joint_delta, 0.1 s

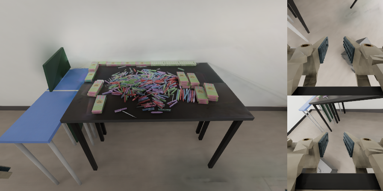R joints 89 10 55 115 43 28 -143, 436 -448 130, 52 65 -56, 55 -75 -37, 30. L joints -93 1 73 -117 -110 57 15, 515 490 126, 23 -50 -84, -58 -76 29, 30. Base. Head 0 38. Camera 299 0 633, 79 0 -61, 0 -100 0

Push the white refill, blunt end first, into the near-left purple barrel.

R500500500500500500500499 L500500500500500500500499 B510501500 E500499
